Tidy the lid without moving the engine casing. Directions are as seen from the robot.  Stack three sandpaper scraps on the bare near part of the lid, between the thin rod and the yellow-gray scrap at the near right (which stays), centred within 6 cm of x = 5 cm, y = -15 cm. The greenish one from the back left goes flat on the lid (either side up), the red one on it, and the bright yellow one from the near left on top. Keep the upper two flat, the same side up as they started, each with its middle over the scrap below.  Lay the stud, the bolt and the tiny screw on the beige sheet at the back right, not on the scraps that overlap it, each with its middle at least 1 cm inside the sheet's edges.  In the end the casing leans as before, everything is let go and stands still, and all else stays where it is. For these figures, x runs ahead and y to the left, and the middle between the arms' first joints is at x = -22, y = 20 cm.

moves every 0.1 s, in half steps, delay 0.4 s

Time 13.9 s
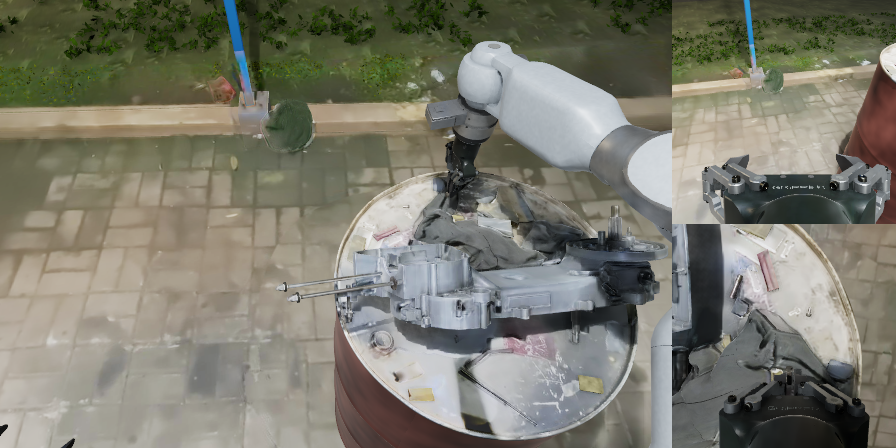C554 R564691407500600501484499599008e599596326 L399675288516559579598498481102e430640150

R559494516
R580496518
R551496514
R547502512502498500493e508496497
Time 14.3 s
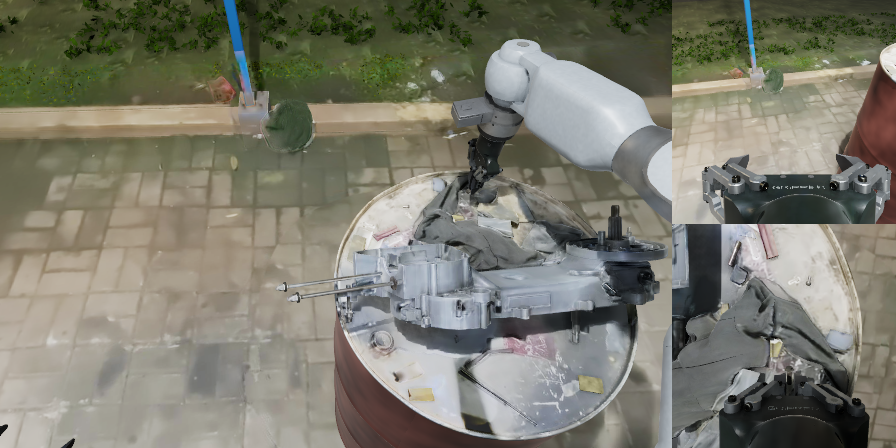C554 R575691409499600503483497598008e604595325 L399675288516559579598498481102e430640150

R553506514e508500497
R565506515
R551504514504500502493
R529502508
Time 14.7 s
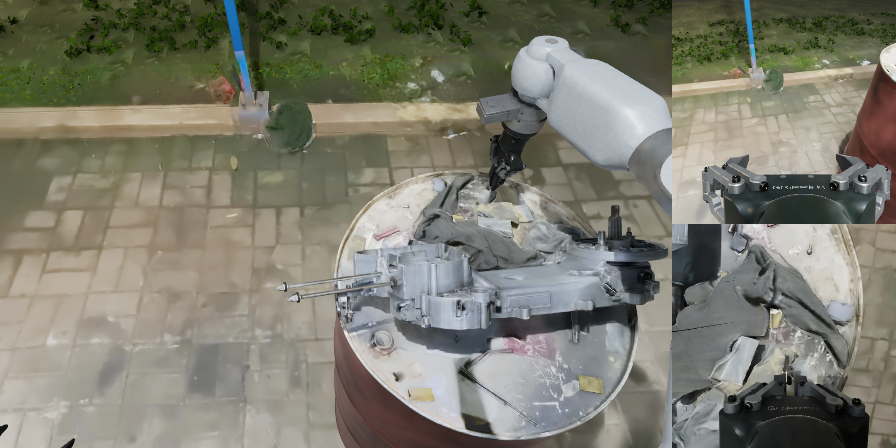C554 R586692411499600503482497598008e607597325 L399675288516559579598498481102e430640150

R521506506
R517510507
R519512507
R519508507e494500502
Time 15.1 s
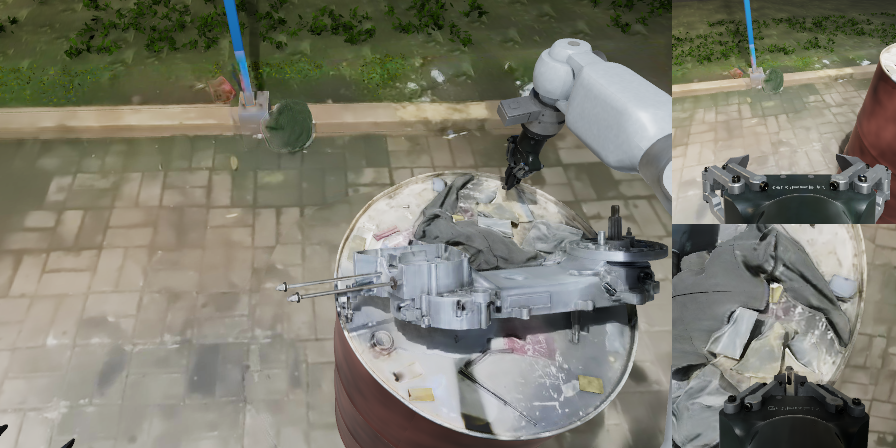C554 R596693413499600504482495598008e609598324 L399675288516559579598498481102e430640150

R517506507e492498503
R517504507
R511502507
R508504505
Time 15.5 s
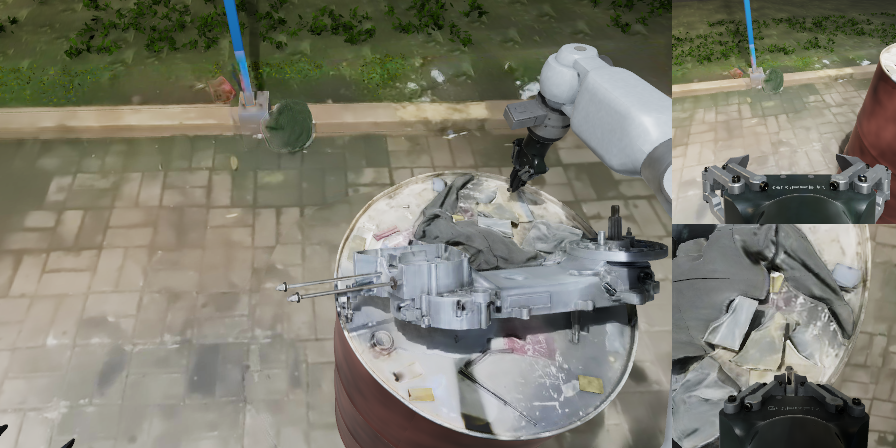C554 R599696414498600504482495598008e610600325 L399675288516559579598498481102e430640150

R508504505
R506500506
R504498504
R502496504
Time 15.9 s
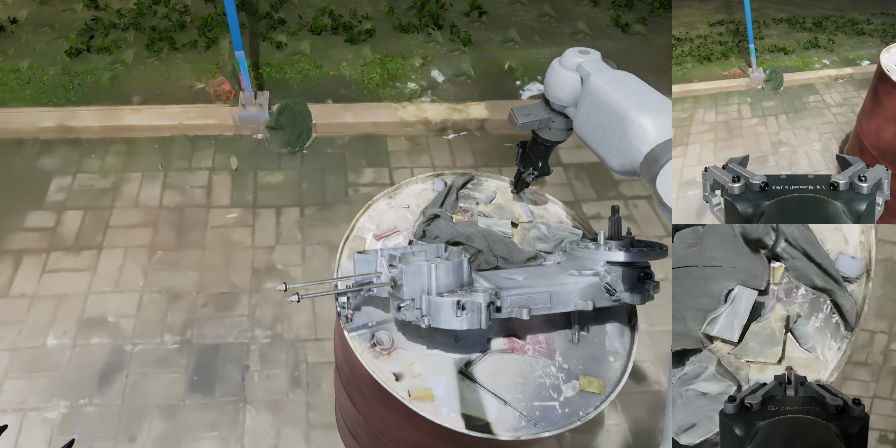C554 R601698414499600504482495598008e609600325 L399675288516559579598498481102e430640150

R502496504
R500496504
R500496504
R500496504
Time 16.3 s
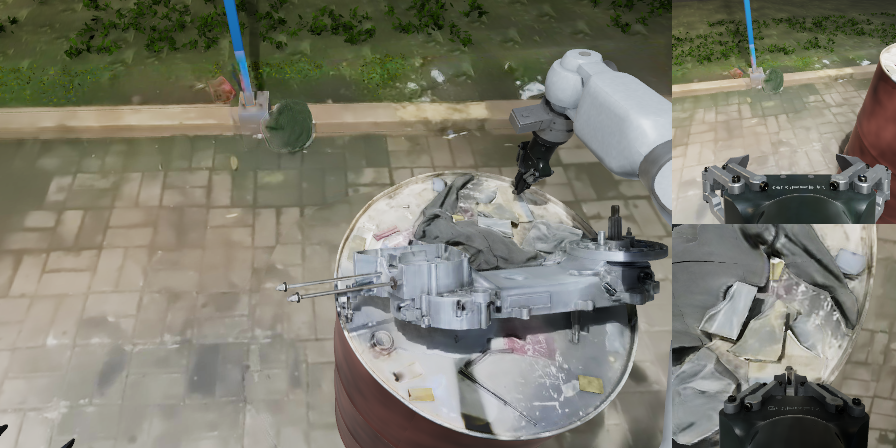C554 R602698415499600505482495598008e609601325 L399675288516559579598498481102e430640150

R500496504
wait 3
R502512500
R504524500
R504524498
R504520498
R504516500
R506516500
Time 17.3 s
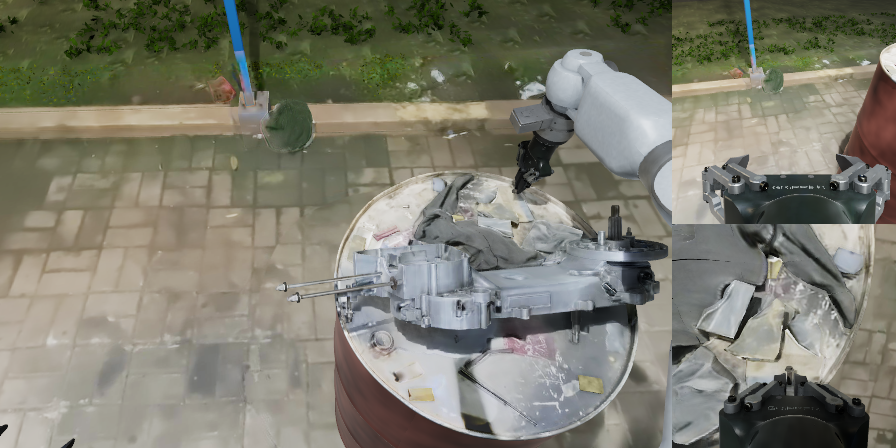C554 R602700415498600505481495598008e609601325 L399675288516559579598498481102e430640150

R506510500
R504510500
R502512502
R502512500
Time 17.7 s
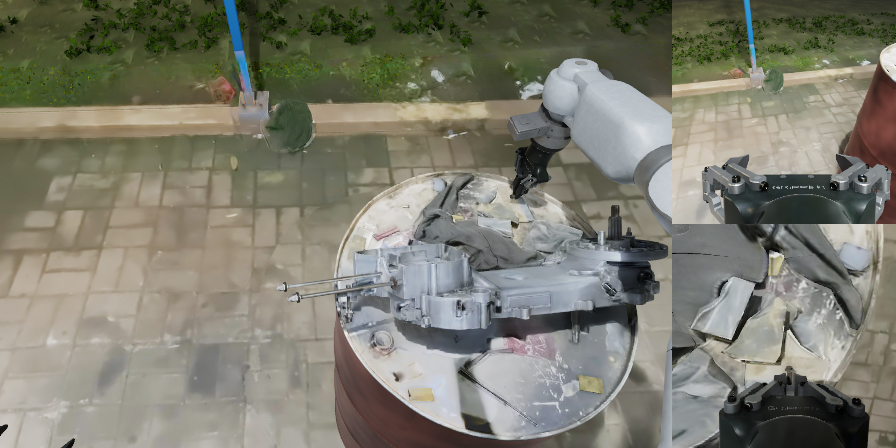C554 R602703415498600505481495598008e609603326 L399675288516559579598498481102e430640150

R500508500
R500506500
R500506500500498500514
R500502500500498500512e492494501
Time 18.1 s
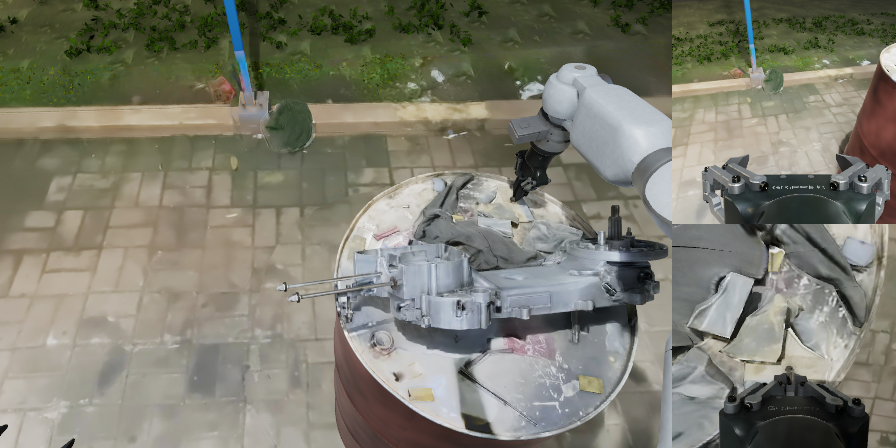C554 R603705415499600505482495598008e609604326 L399675288516559579598498481102e430640150

R500500500500500500509e492492501
hold
hold
hold
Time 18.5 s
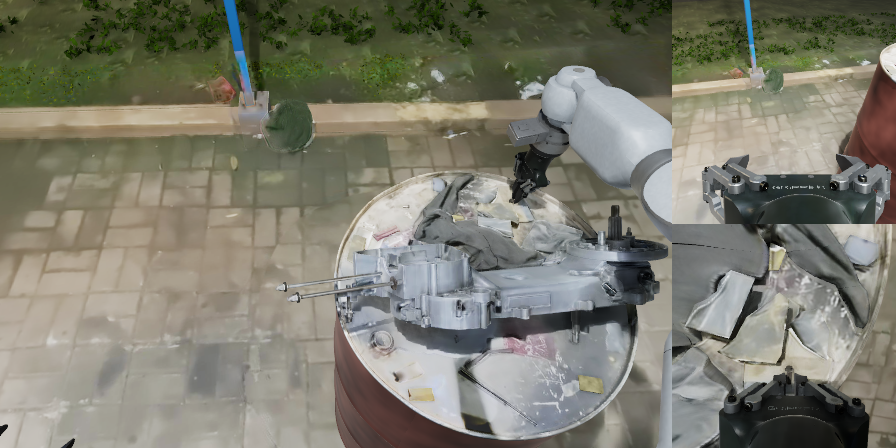C554 R603706415498600505481495598017e609605326 L399675288516559579598498481102e430640150

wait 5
R500482500
R500464500
R486438501
R472424498
R448440500
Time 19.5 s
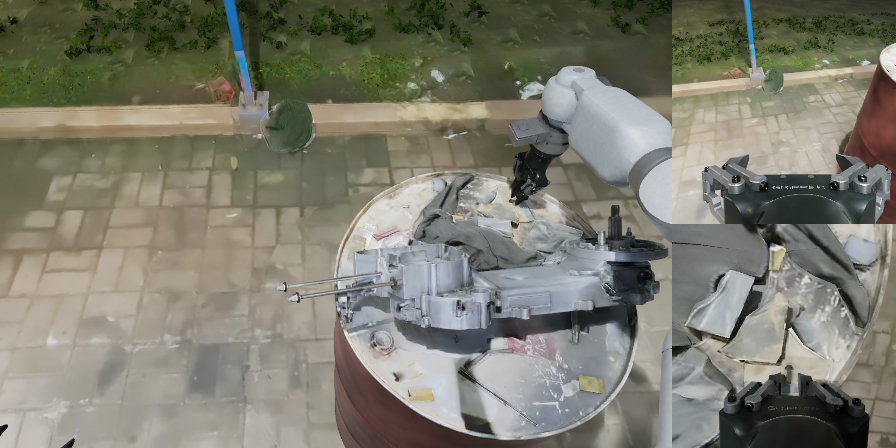C554 R603705415498600505481495598019e608603326 L399675288516559579598498481102e430640150

R434466499
R431484493498500502500
R431490493
R429496495
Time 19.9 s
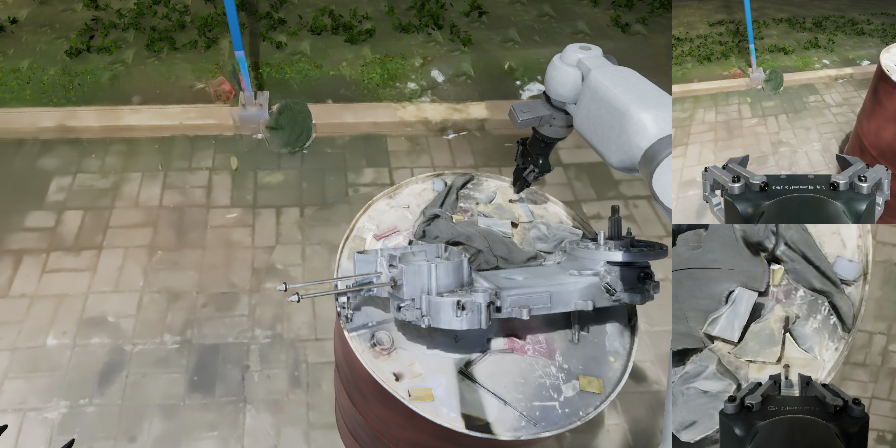C554 R598692415499600505481494598019e607597325 L399675288516559579598498481102e430640150

R425500496
R425500496
R426500498498500502500
R427500495
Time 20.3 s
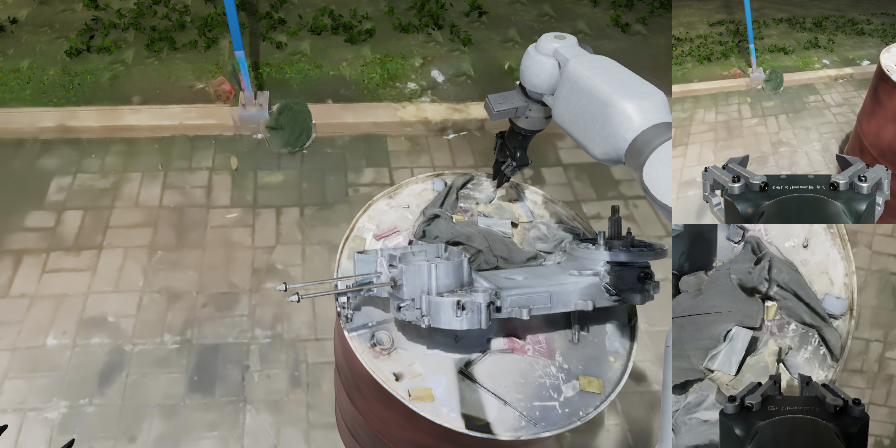C554 R584690414498600505481495598019e601594325 L399675288516559579598498481102e430640150

R430502497
R430500497
R429502495
R431510495
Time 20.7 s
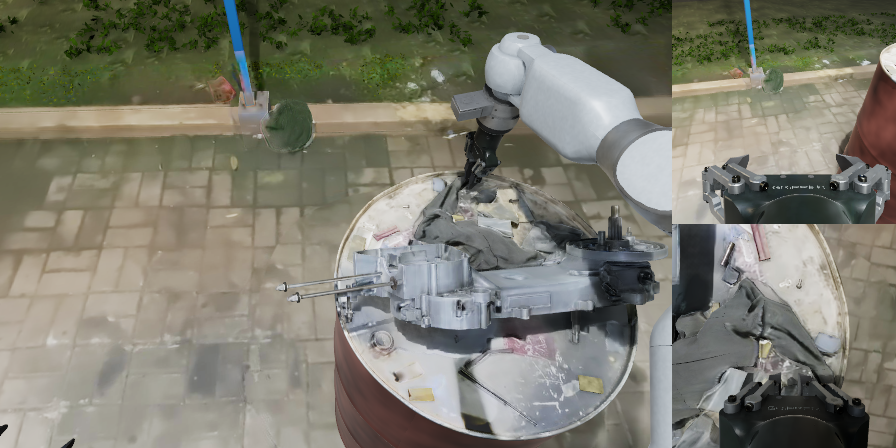C554 R569690413497600504481496598019e594594327 L399675288516559579598498481102e430640150

R440516497498500502500
R448516498
R460512499498502500500
R476506500
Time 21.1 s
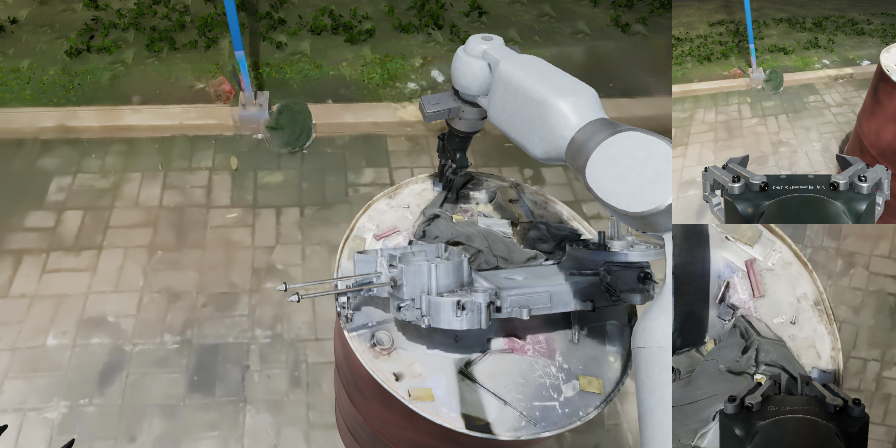C554 R555691412497600504481496598019e587595328 L399675288516559579598498481102e430640150

R484510501498500500500
R488514501
R484516499496500502500
R484514499
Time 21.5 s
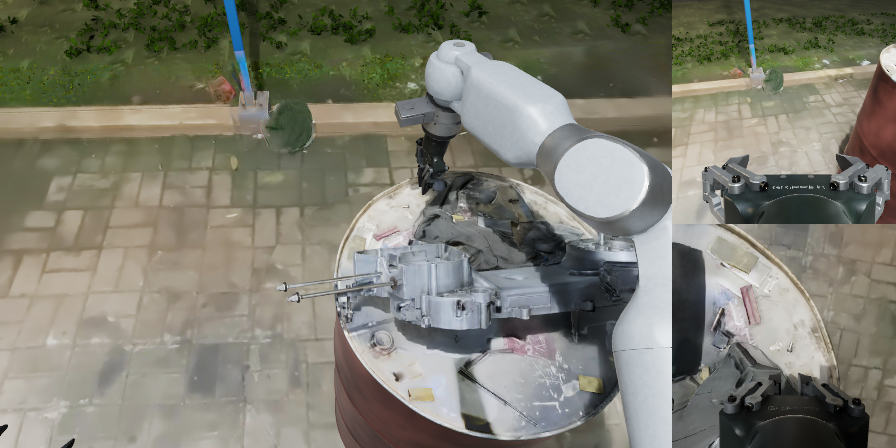C554 R547694412497600502480497598019e581598329 L399675288516559579598498481102e430640150

R488510501
R488510499
R488510501
R488512499498502500500
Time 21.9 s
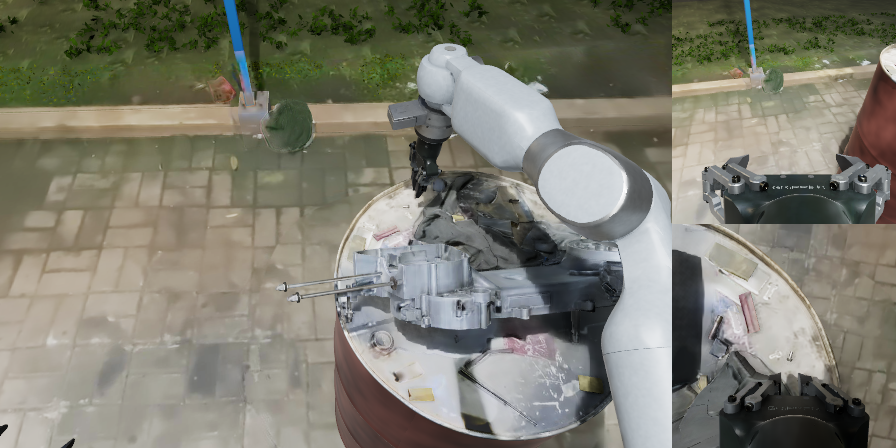C554 R545696412497600501481499598019e578601330 L399675288516559579598498481102e430640150

R492506499
R496502500
hold
hold
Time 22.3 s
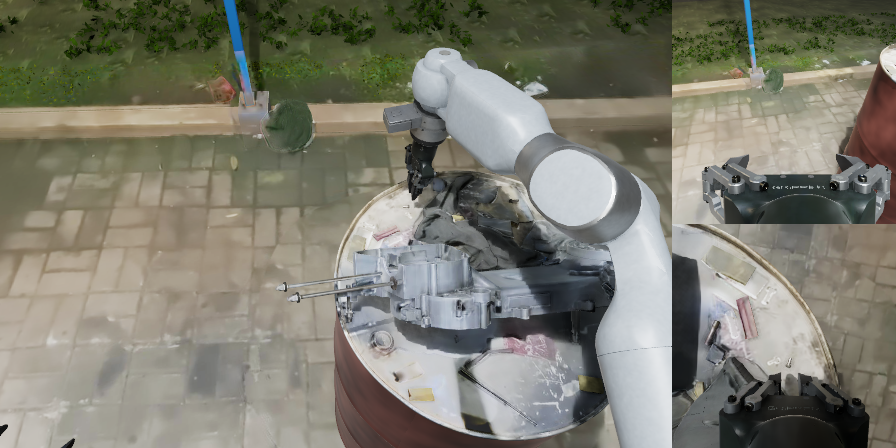C554 R543698411497600500480499598019e577603330 L399675288516559579598498481102e430640150

hold
hold
R498510500500512500500
R500518500500522500500
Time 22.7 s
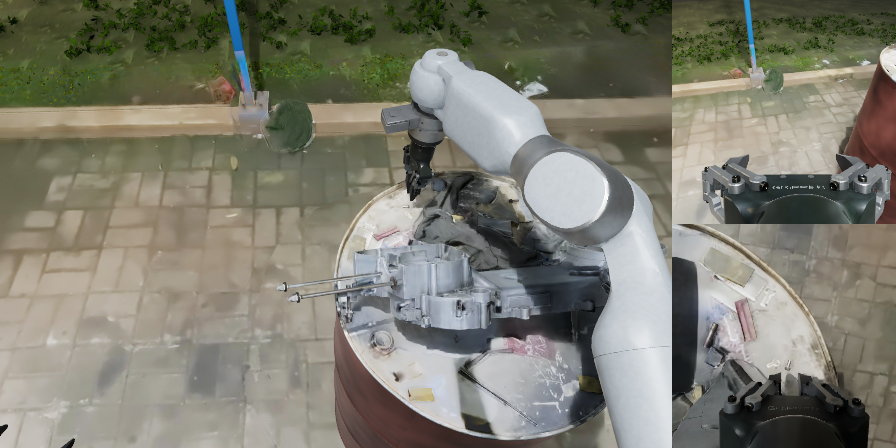C554 R542699411497600500481499598019e576604331 L399675288516559579598498481102e430640150

R502524498498526500500
R502524496498526500500
R502522500500516500500
R502518500
R502518500
R502514500
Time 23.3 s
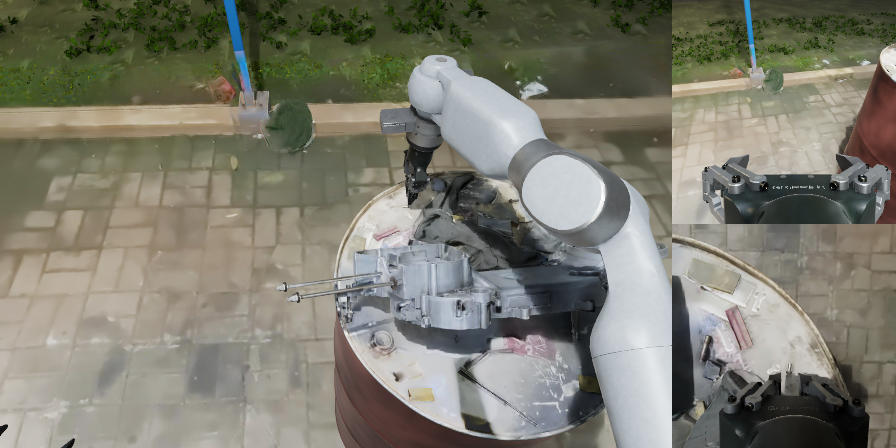C554 R542703411497600500499500600019e576606331 L399675288516559579598498481102e430640150

R500512502
R500512500
R500510500
R498508500
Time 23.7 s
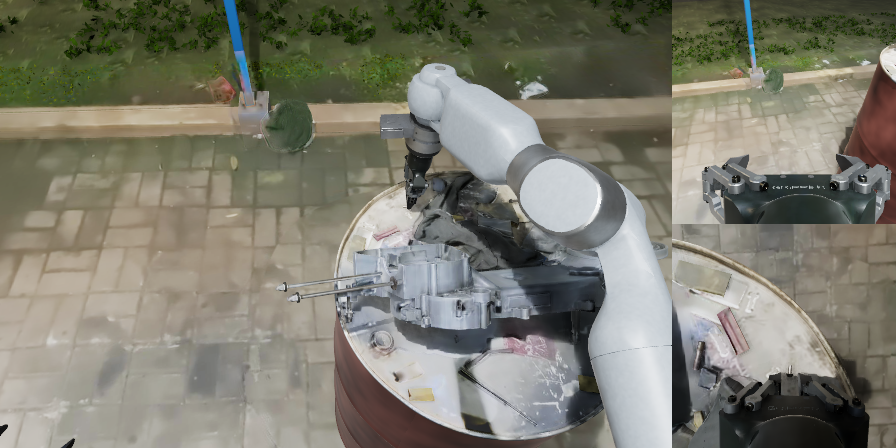C554 R542706411497600500501500600019e576608331 L399675288516559579598498481102e430640150

R500506500
R500506500e508508501
R500504498
R500504498
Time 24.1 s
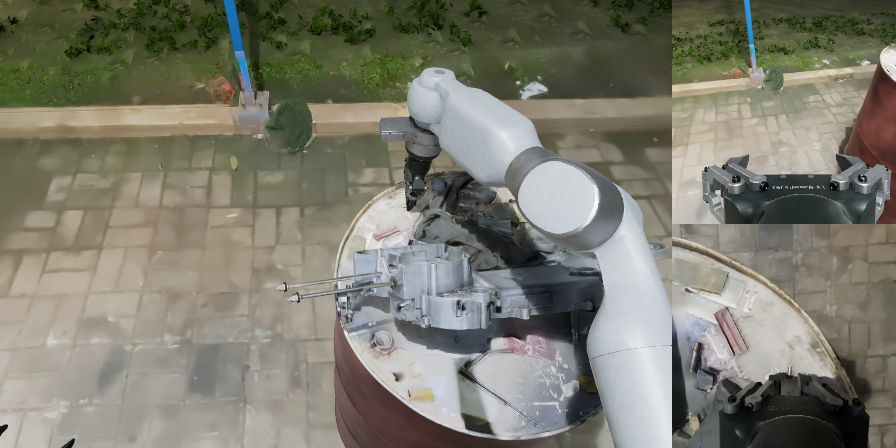C554 R542707411497600500501500600019e576609331 L399675288516559579598498481102e430640150

R502506498
R502506498
R502504498
R502504498
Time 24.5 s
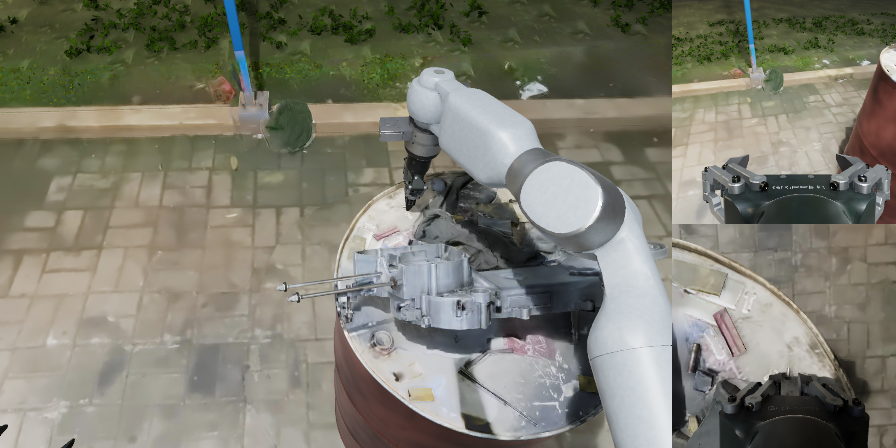C554 R542707412496600500501500600019e577610332 L399675288516559579598498481102e430640150

R502504498
R502506498
R502506498
R502504498
R502504498500500500481
R502504498500498500481
R502504498500498500490
R502502500500500498494
R502502500500500498494
R502502500500500500494
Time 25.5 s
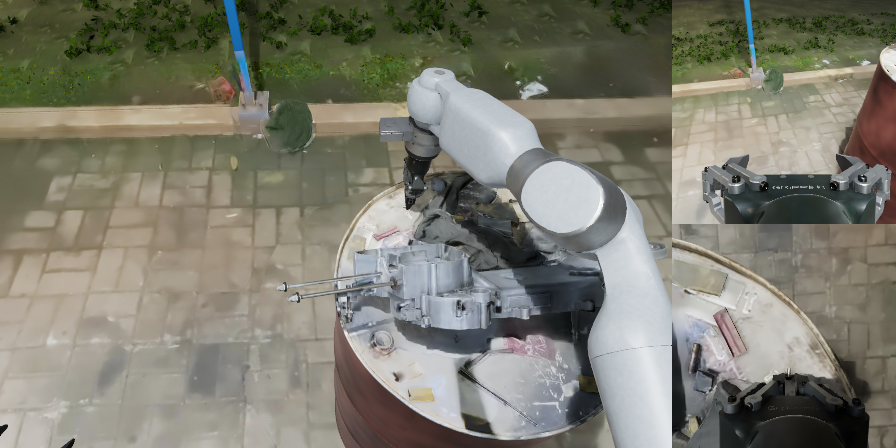C554 R542708412496600500501500600007e577610332 L399675288516559579598498481102e430640150

R504502500
hold
R504502500
hold
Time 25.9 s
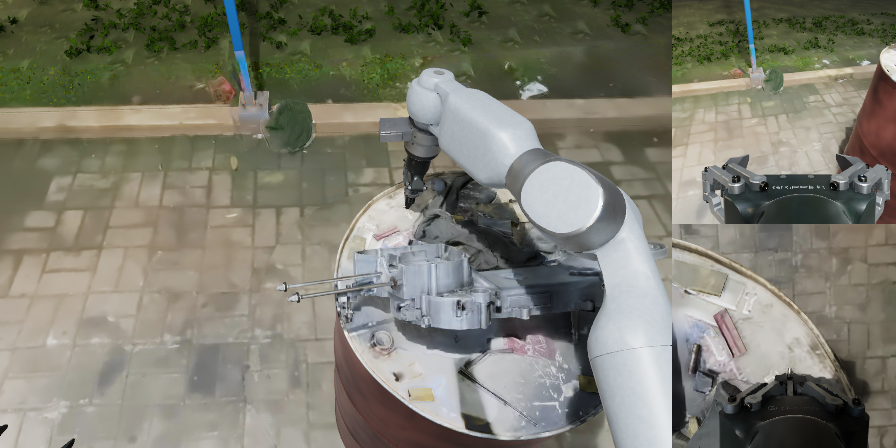C554 R542708412496600500501500600007e577609332 L399675288516559579598498481102e430640150

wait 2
R502482500
R502462500
R514430503504496500494
R526408504506492500494
R550428502504492500494
R562460499502494500494
R572478497500494500494
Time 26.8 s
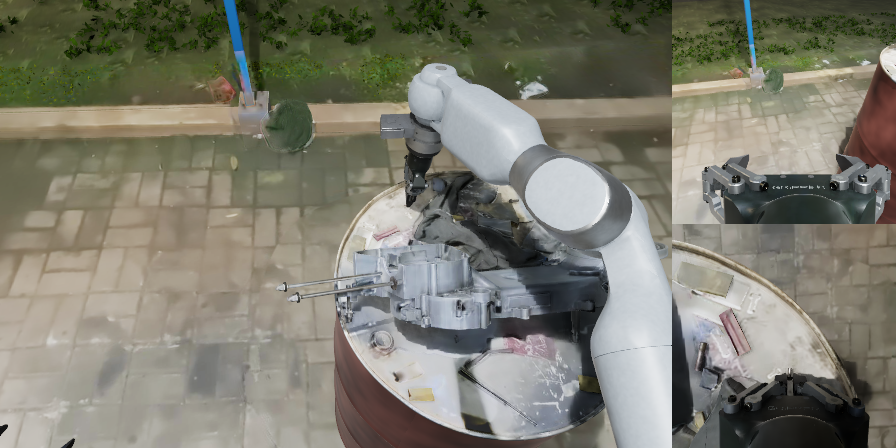C554 R544699411496600501499499600007e581604330 L399675288516559579598498481102e430640150

R570484499500494500494
R572490499500494500494
R574496496
R546498499
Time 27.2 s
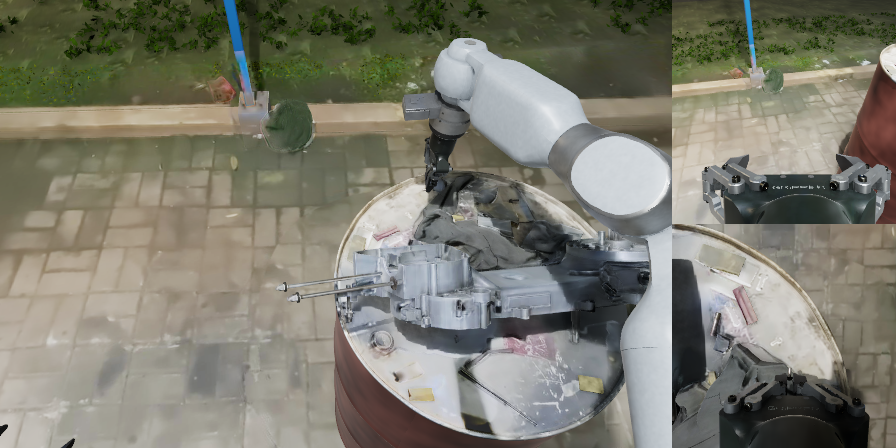C554 R554692411496600502495498600007e588597329 L399675288516559579598498481102e430640150

R544496501500496500494
R556496498500492500494
R578494500
R548494500
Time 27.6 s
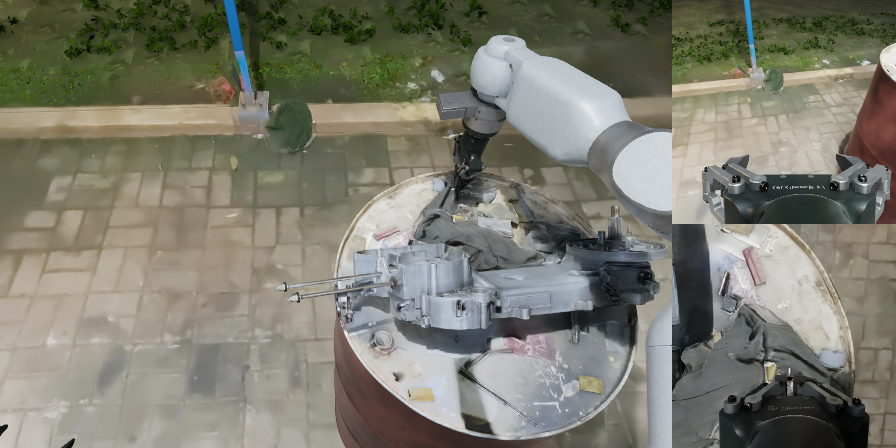C554 R568691410496600501493499600007e597595327 L399675288516559579598498481102e430640150

R544496499500496498494
R556496498498492498494
R576496498
R550496502
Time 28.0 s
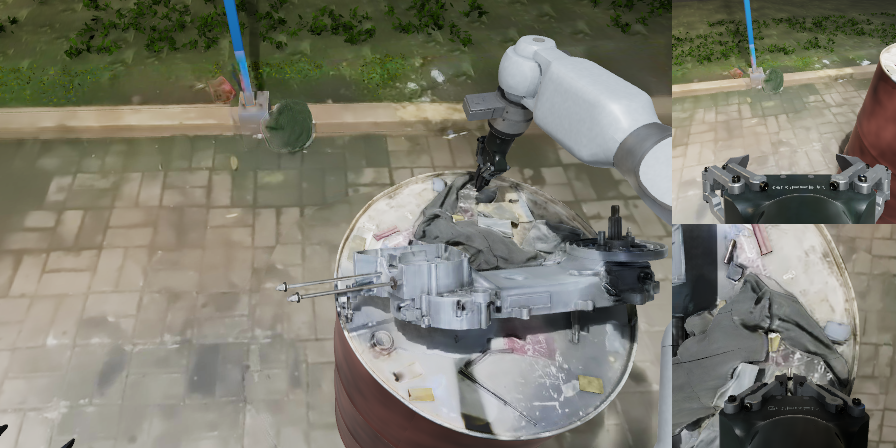C554 R580691410496600501490499600007e603595325 L399675288516559579598498481102e430640150

R544508501500496500494
R554518502500492500494
R568524501e516510497
R544514501e506502498
